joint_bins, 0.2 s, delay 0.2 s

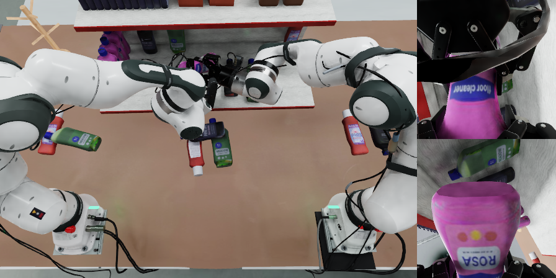R joints 28 34 15 -108 151 132 -58, 545 67 216, 45 89 -8, -37 10 -92, 64. L joints -26 22 -31 -123 108 116 -38, 530 95 222, 94 7 -35, -35 14 -92, 77. Camera -94 15 1044, 36 0 -93, 0 -100 0

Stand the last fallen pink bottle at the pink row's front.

128 127 129 127 128 128 128 254 128 128 127 128 128 128 128 109
